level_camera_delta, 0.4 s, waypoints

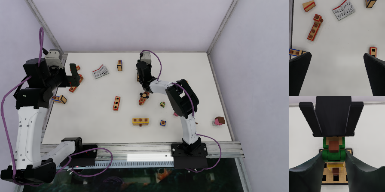R 12 803 671, 0 24 97, 100 1 0, 31. L -343 607 437, 2 50 87, 100 0 -3, 87. Camera 928, 2 88 48, 100 -2 0

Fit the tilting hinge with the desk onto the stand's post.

R500513500498500498469 L500500500
